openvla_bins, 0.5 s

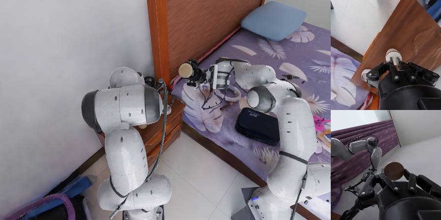R 104 -198 993, -58 -2 -81, 7 -100 -3, 73. L -145 47 1204, 0 63 78, -100 -8 6, 20. Camera 1053, 0 -62 -79

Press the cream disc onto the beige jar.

128 128 128 128 128 128 94 128 134 136 128 128 128 58
